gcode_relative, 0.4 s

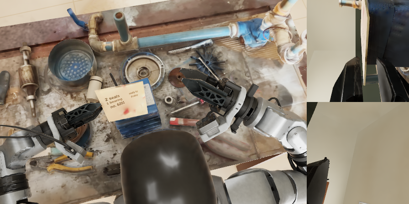R 215 -72 273, 57 79 23, -56 17 81, 79. L 241 111 135, 29 -96 -2, -3 2 -100, 16. Camera 8 33 768, 33 -7 -94, -21 -98 0

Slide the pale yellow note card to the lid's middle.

T1 G91 G1 X0.0 Y0.0 Z0.0 A0.0 B0.0 C0.0 S79.8
T2 G91 G1 X-0.7 Y3.4 Z0.0 A0.0 B0.0 C0.0 S16.0
